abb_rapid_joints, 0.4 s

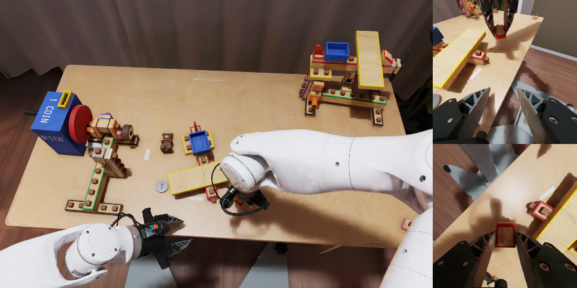R joints 10 -59 -40 -106 12 20 52, 349 -98 65, 2 -1 -100, 66 75 1, 30. L joints -96 22 149 -128 -38 24 1, 253 53 43, 34 -63 -70, -88 -48 0, 48. Camera 105 -46 829, 47 3 -88, 7 -100 0
T_ROB_R: MoveAbsJ [10.2,-59.5,-39.9,-106.1,12.3,19.8,51.9], vmax, fine, tool0;
T_ROB_R: g_MoveTo 30.3;
T_ROB_L: MoveAbsJ [-95.7,22.4,148.9,-128.2,-37.7,24.5,0.9], vmax, fine, tool0;
T_ROB_L: g_MoveTo 48.1;

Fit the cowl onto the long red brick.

T_ROB_R: MoveAbsJ [12.3,-62.7,-39.4,-106.0,4.4,8.3,54.1], vmax, fine, tool0;
T_ROB_R: g_MoveTo 0.5;
T_ROB_L: g_MoveTo 49.4;
